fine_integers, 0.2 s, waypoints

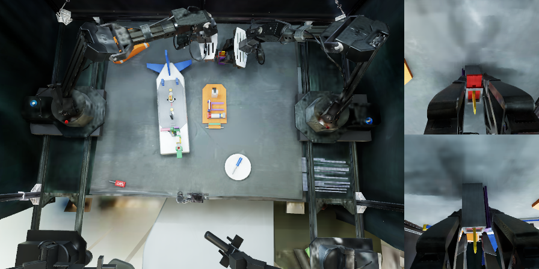R 243 -86 36, 2 56 -83, -100 2 -1, 30. L 245 -49 60, 3 -15 -99, 100 3 3, 20. Camera -248 -16 963, 18 0 -98, 3 -100 0
24299,-8576,3556,-18560,18966,5615,3038,24533,-4929,6027,21017,21596,-1267,1962

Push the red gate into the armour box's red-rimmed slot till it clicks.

23244,-7724,3182,-18831,18888,5743,0,23524,-6447,6220,20950,21305,-1622,0
